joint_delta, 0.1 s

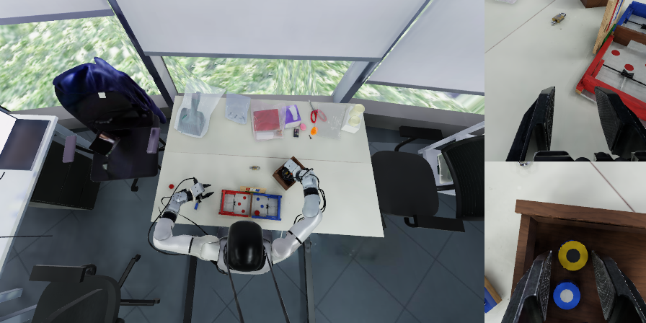R joints -94 -62 110 41 79 16 50, 379 -210 70, 33 43 -84, 77 -64 -2, 36. L joints -30 96 -55 0 -70 -19 -46, 265 183 93, 41 -79 -46, -88 -47 2, 37. Camera 70 26 1122, 32 0 -95, 5 -100 1

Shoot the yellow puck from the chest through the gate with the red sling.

R498500499504499499500496 L500500500500500500500499
